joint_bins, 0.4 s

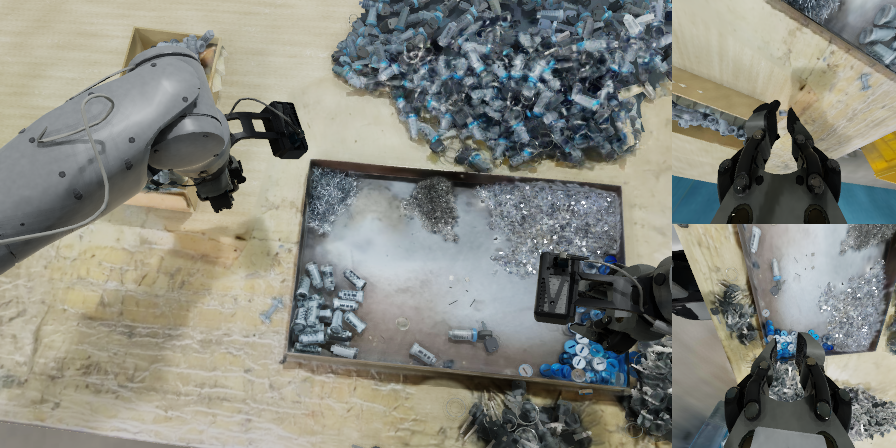R joints 22 -24 -15 -104 1 -46 67, 399 -243 133, 3 34 -94, 100 -10 0, 26. L joints -15 -57 17 -73 0 -26 -70, 521 204 93, 9 -3 -100, -90 -43 -7, 8. Camera 194 18 890, 35 4 -94, 12 -99 0

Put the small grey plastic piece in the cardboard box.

128 128 128 128 128 128 128 58 123 138 135 143 130 136 145 0
